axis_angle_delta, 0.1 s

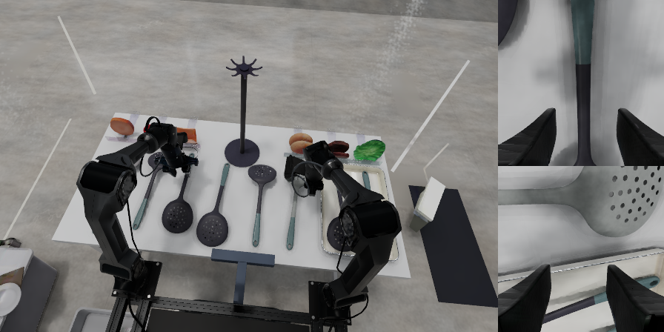R 348 -230 104, 14 -17 -97, 98 -8 16, 41. L 343 233 80, -3 -7 -100, 5 -100 7, 45. Camera -133 -40 913, 54 4 -84, 11 -99 3

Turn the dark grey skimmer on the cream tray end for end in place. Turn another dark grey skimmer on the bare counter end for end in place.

right position: 0.3 -5.2 -0.7; rotation: 0.13 -0.04 -0.99 31.7; gripper: 4.2
left gripper: 4.6
